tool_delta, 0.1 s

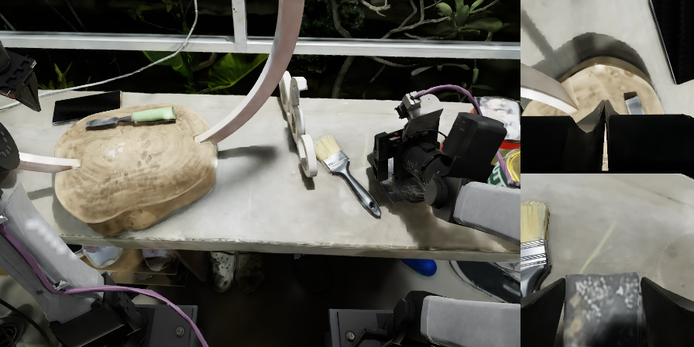R 260 530 346, -23 50 84, 95 -8 31, 72. L -440 425 389, -35 93 7, 20 1 98, 0. Camera 586, -1 87 49, 100 1 0

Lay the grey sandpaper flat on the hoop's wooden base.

R524499492499505496489 L500500500500500500500
